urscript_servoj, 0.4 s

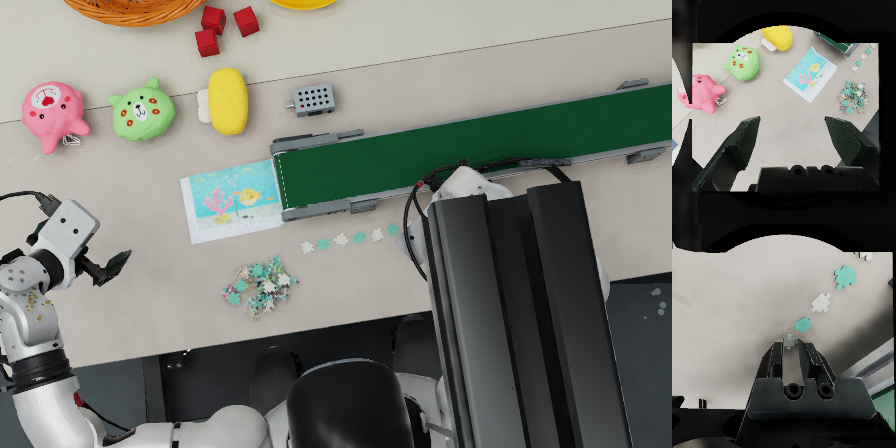R joints -77 -70 89 0 4 -3 61, 259 -189 14, 0 0 -100, 82 57 0, 16. L joints -61 95 -46 18 -47 28 -71, 300 279 155, 40 -49 -77, -77 -64 1, 76. Camera 89 7 1240, 15 -3 -99, -18 -98 0
servoj([-1.3375, -1.2210, 1.5612, 0.0076, 0.0676, -0.0481, 1.0593]) # right
rq_move(205) # right
servoj([-1.0603, 1.6578, -0.8001, 0.3066, -0.8235, 0.4968, -1.2353]) # left
rq_move(18) # left

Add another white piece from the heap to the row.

servoj([-1.3361, -1.2198, 1.5632, 0.0101, 0.0675, -0.0481, 1.0563]) # right
rq_move(164) # right
rq_move(19) # left
